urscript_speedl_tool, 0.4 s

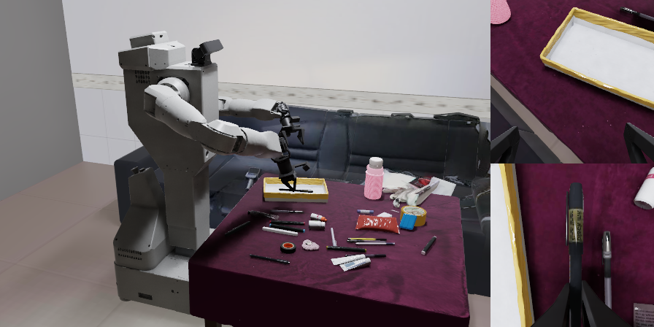R 211 781 1814, 35 94 0, -16 6 -99, 10. L 257 692 2201, 28 65 -71, -93 0 -37, 89. Base. Head 0 60. Camera 880, 0 34 94, 100 0 0

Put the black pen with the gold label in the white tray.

speedl(in_tool([0.019, -0.116, 0.016, 0.03, -0.02, -0.05]), a=5) # right
rq_move(255) # right
speedl(in_tool([-0.005, -0.003, 0.002, 0.01, 0.00, 0.00]), a=5) # left
rq_move(2) # left
set_base([0.000, 0.000, 0.000])
set_head([0.00, 0.00])
